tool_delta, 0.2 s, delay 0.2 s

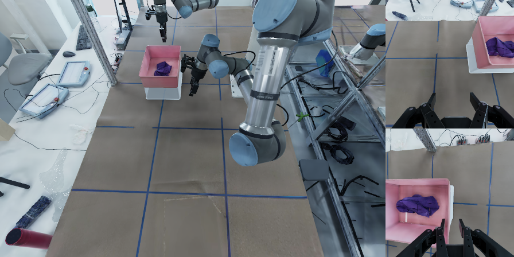R -210 772 1283, 0 99 -14, 2 14 99, 42. L -25 791 808, -31 95 1, 4 0 100, 88. Camera 1018, -2 82 57, 100 2 0

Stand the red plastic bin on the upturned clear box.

R462571411500500501541 L500500500500500500500
